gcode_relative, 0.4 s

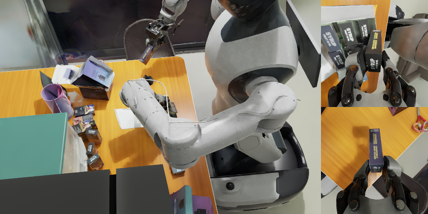R 311 -361 156, 51 42 -75, 72 -68 11, 26. L 277 -2 159, -46 -26 -85, -86 -11 50, 27. Camera 353 634 1155, -4 -54 -84, -99 10 -1

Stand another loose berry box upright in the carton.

T1 G91 G1 X8.7 Y16.2 Z8.5 A-2.0 B7.0 C3.3 S0.0
T2 G91 G1 X-1.6 Y17.7 Z-0.7 A-0.1 B-0.6 C0.0 S0.0
